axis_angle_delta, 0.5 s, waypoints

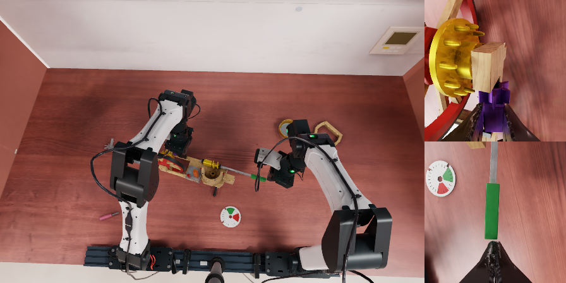R 259 -161 112, -13 35 -93, 94 -26 -23, 0. L 348 143 83, -27 2 -96, 93 -27 -27, 16. Camera 47 17 934, 38 2 -93, 4 -100 -1

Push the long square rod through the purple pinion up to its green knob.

right position: -0.2 0.5 -0.3; rotation: 0.37 0.79 -0.49 1.7
left position: -0.2 0.1 0.2; rotation: -0.92 -0.40 0.02 0.7; gripper: 0.0
